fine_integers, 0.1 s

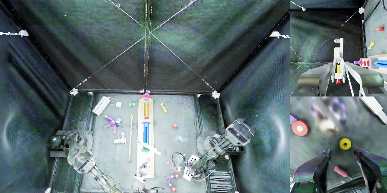R -149 -293 41, -1 1 -100, 87 -49 -2, 40. L -123 -18 289, 87 -49 -1, 0 1 -100, 21. Camera -208 17 1216, 45 -1 -89, 2 -100 2
-14945,-29338,4102,-26987,-15787,86,4005,-12287,-1781,28880,-9242,15789,-15653,2142

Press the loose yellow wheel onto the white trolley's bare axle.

-14354,-29716,3182,-27109,-15761,-5,4052,-12287,-1787,28856,-9242,15778,-15644,0
